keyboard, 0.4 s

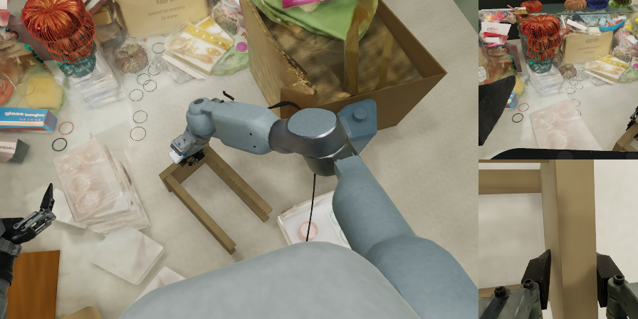R -176 1086 440, -29 96 -2, -68 -19 71, 33. L -419 650 213, -5 26 96, 100 -1 5, 101. Camera 1186, 0 93 38, 100 0 0

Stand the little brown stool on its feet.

R> d1 r39 s1 x33
